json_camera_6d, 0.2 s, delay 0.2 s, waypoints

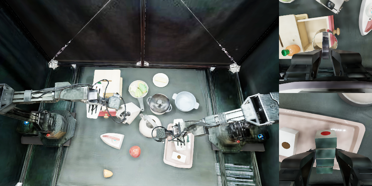R 210 241 950, 11 41 90, 2 -91 41, 36. L -193 54 857, 5 23 97, -12 97 -23, 12. Camera 1015, -1 -40 -91
{"right": {"position": [0.210, 0.241, 0.950], "rotation": [-0.994, 0.030, 0.103, 0.015, -0.910, 0.414], "gripper": 0.036}, "left": {"position": [-0.193, 0.054, 0.857], "rotation": [0.992, 0.104, -0.074, -0.119, 0.966, -0.228], "gripper": 0.012}}

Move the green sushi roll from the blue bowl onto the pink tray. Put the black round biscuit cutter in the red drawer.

{"right": {"position": [0.218, 0.246, 0.962], "rotation": [-0.990, 0.052, 0.131, 0.006, -0.914, 0.406], "gripper": 0.025}, "left": {"position": [-0.188, 0.028, 0.906], "rotation": [0.997, 0.066, -0.036, -0.072, 0.974, -0.216], "gripper": 0.000}}
